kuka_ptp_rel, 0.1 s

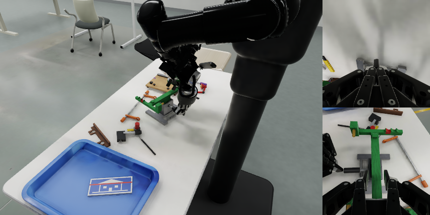R joints 51 -14 4 80 -123 24 1, 337 26 139, 23 57 -79, 96 -28 7, 34. L joints -73 8 38 -98 36 17 25, 242 85 62, 21 -29 -93, 22 94 -24, 0. Camera -76 807 677, 41 -69 -60, -86 -52 1

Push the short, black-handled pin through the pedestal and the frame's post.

R: GRIP(33.9)
L: PTP_REL {A1 0.01, A2 -0.10, A3 -0.09, A4 0.42, A5 -0.09, A6 -0.31, A7 -0.14}
